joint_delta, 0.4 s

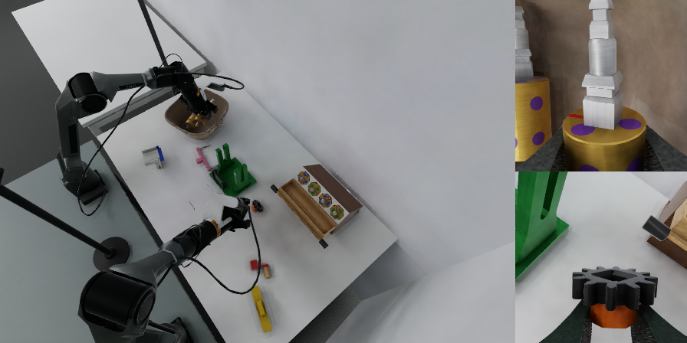R joints 36 95 -31 41 -31 -50, 349 -130 94, 83 21 -52, 43 -83 36, 27. L joints -6 118 -95 1 59 -34, 456 260 87, 18 5 -98, 47 -88 4, 40. Camera 187 -437 902, 30 41 -86, 80 -60 -1

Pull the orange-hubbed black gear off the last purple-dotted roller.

R542559470788506566489 L525587462472528551489
